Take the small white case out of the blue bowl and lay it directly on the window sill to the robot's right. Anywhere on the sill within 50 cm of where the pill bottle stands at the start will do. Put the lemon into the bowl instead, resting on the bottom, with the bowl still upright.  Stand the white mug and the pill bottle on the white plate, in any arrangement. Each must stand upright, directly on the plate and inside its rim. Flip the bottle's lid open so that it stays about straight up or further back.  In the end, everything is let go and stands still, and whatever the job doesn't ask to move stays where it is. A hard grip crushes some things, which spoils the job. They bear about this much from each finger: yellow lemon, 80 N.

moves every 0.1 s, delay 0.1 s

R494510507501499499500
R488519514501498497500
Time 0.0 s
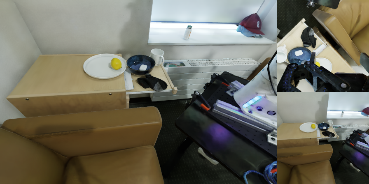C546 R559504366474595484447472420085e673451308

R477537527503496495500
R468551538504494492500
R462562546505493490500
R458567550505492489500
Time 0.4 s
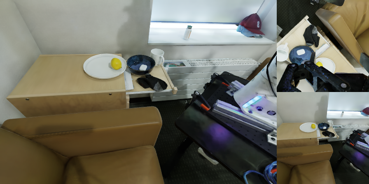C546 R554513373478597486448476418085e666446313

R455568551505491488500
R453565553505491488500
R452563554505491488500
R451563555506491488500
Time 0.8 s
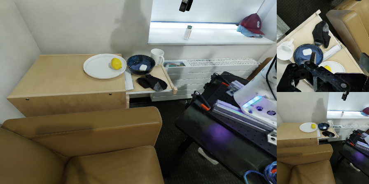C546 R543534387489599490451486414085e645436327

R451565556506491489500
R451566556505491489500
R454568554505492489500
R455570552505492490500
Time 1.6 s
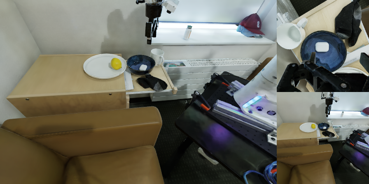C546 R522572411508600497462501407085e602443358

R475559531
R479549527
R485528520
R490512515
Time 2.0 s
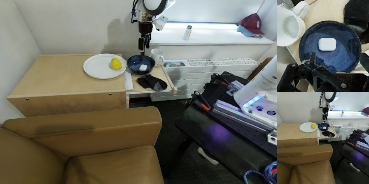C546 R516594419509600497462501407085e588455368

R493500511
R496495509
R497494508
R499495507
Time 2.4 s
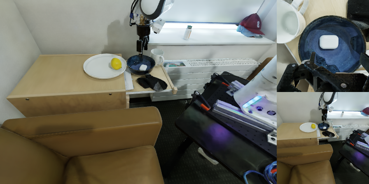C546 R514597420509600497462501407085e585458370

R500497505
R501498503
R501499501
hold
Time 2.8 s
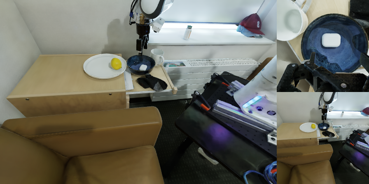C546 R513596422509600499463502407085e586458370

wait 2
R502514499500500500494
R503528499501499500494
R504547499501499500492
R505562500
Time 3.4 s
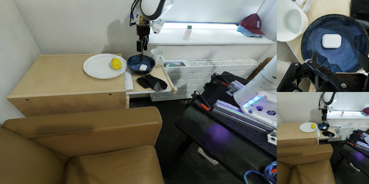C546 R514599422509600499464502407078e584459371

R505564500
R504560501
R501544502
R498530504
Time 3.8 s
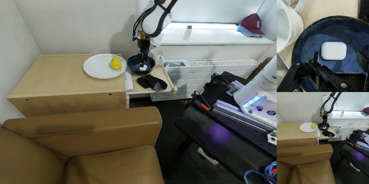C546 R516614421510600499464502407075e580466375

R496520505
R496515505
R496511504
R497508503
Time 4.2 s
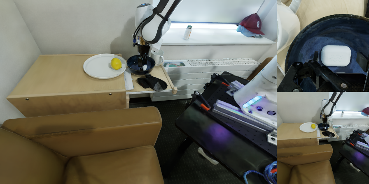C546 R516622421509600499465502407075e577471377

R498506503
R498504503
R498504503
R498504503
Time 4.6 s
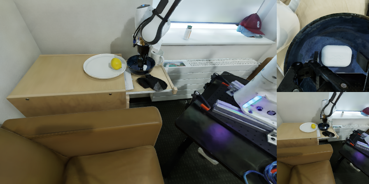C546 R516623422509600499465502407075e576472377

R499504502501501501460
R499503501501501501460
R499501500501500500460
R499500500501500500460
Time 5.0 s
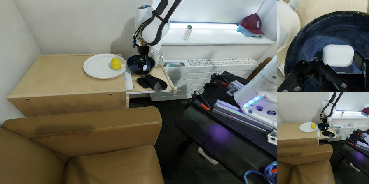C546 R516623422508600499464502407062e576473377

R500499499500500500460
R500499499500500500460
R500499499500500500460
hold
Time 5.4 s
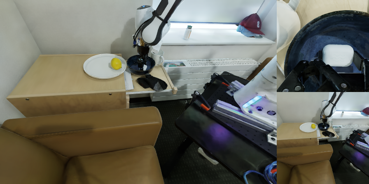C546 R516623422508600500464503407060e576473377

R499486499
R498472499
R498448500
R499428499
R506414499
R513409498
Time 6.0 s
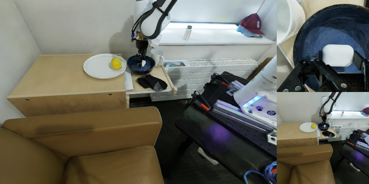C546 R512613425507600502464504407060e579467375

R535422508498502499490
R555437518497503501490
R574460529496504502490
R585477535496505503490
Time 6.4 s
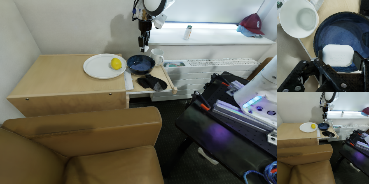C546 R518591431507600503461506408060e589456371

R585487538496505503490
R580491538497504504490
R571493542498504505490
R564493546498504506490
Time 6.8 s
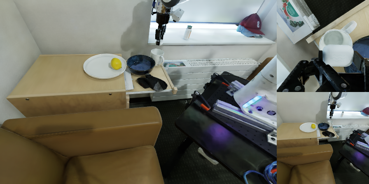C546 R543588447506600502455504411059e599451373

R555495553498504506490
R549496560498504505490
R537499570499504504490
R528504576498504503490
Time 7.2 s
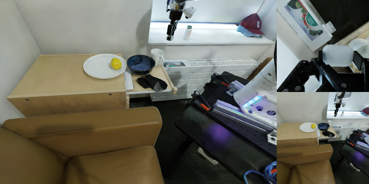C546 R563587464502600502449503414060e605452379

R519510580497504502490
R512513584496504502490
R508517586496504502490
R506519587496504502490
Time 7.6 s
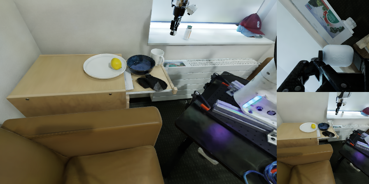C546 R572587487502600503443504418060e606461389

R504530574496503502490
R501539560497501502490
R497543538497500502490
R494542520497499503490
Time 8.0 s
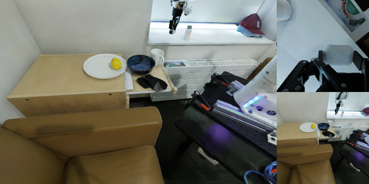C546 R576595508503600503439504421060e605477402

R493531509497498503490
R494519505497498503490
R495511504498498504490
R495508503498499504490
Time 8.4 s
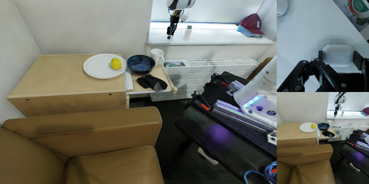C546 R576606511504600502439504421060e603487406

R496505502498499504490
R497502502498499504490
R497500502498499504490
R497499501498499504490
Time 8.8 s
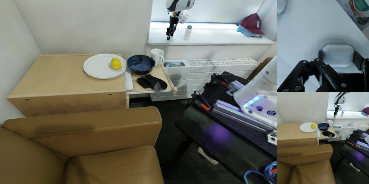C546 R575608511504600502439504421060e603489407

R497499501498499504490
R498499500498499504490
R498499500498499503520
R499499499498499502520
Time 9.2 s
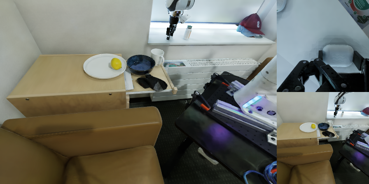C546 R575608512502600502439502420060e603489407

R499499498498499501520
R499499498499499501513
R499500498
R500501498
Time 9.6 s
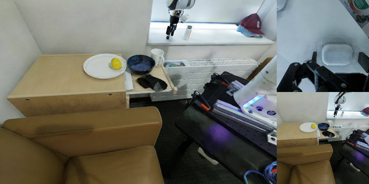C546 R575607512500600500440500420079e604490408

R500501498
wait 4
R501485499
R501471499
R500449491
R499430483
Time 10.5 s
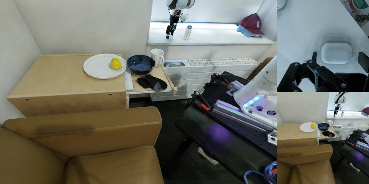C546 R574606512499600500440500420079e604489408

R495433454499502499500
R493444428499504498500
R491464403499506498500
R492479391500507497500
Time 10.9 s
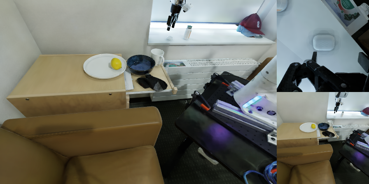C546 R570588504498600500440498420079e605474400

R488488388501508497500
R485491390502508498500
R475492398503508498500
R466492405503507498500
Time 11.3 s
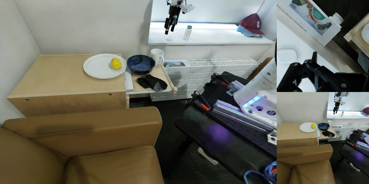C546 R560586475499600497435497424079e603458385

R455492416503506499500
R445493426504506499500
R437495438504506499500
R431498446504506499500
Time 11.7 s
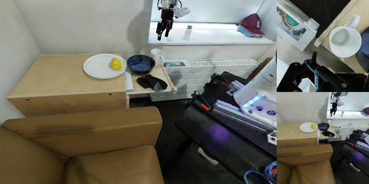C546 R543585449500600496432497427079e600451373

R427500453504505500500
R423501460504505500500
R419504465504505500500
R416507468504505499500
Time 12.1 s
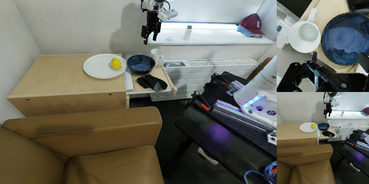C546 R523584433499600497429497429079e594451368

R414509468503505498504
R413509467502505498500
R417508470502505498500
R422508473502505498500
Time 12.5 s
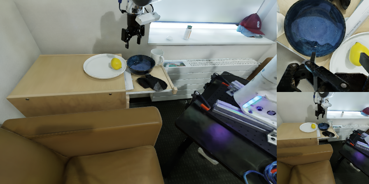C546 R494585418498600498427497432084e582458365

R437507482503504497500
R450506489503504497500
R469505499503503498500
R483503506503503498500
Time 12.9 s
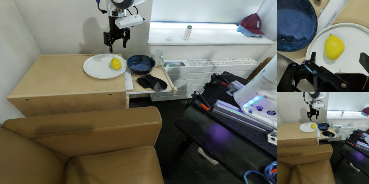C546 R476587409499600497426497433083e573466364

R493502509503503498500
R497500508503502498500
R499499508503502498500
R500499507503502498500
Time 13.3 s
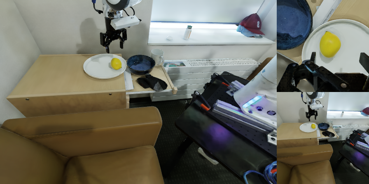C546 R473588409499600498425497434083e571469364

R500500506502502498500
R500501503
hold
hold
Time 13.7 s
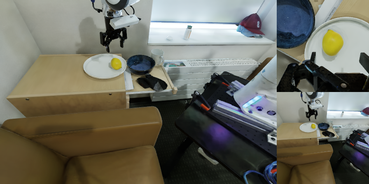C546 R473587411500600499424500435083e570470364

hold
hold
hold
hold
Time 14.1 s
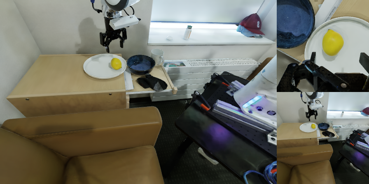C546 R473588411501600500424500435083e570470364

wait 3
R499512501
R498525502
R497541502
R495553503
